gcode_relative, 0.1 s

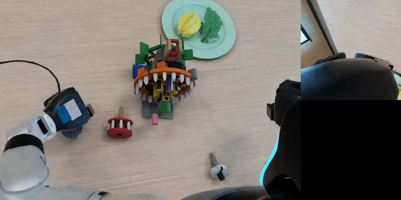R 259 -246 182, 47 -62 -63, 5 73 -68, 17, tips -33 73 132, -33 96 124, -59 42 53. L 275 268 33, 22 13 -97, 32 -95 -5, 17, tips 24 72 117, 24 97 119, 54 44 49. Camera 6 210 728, 41 -20 -89, -6 -98 19

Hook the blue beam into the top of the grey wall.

T1 G91 G1 X0.0 Y0.0 Z0.0 A0.0 B0.0 C0.0 S23.4
T2 G91 G1 X0.3 Y-10.6 Z18.3 A-2.4 B-0.1 C-1.7 S0.0
